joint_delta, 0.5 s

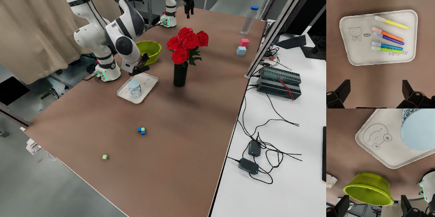R joints -10 -13 -8 -147 26 98 11, 292 -500 216, -36 59 -73, -70 -69 -21, 89. L joints -51 -16 3 -142 17 135 121, 358 198 267, 26 0 -97, -1 100 0, 88. Camera 820 -1090 765, -30 50 -81, 87 49 -2

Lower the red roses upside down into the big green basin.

R424716503570854406578500 L500500500500500500500501
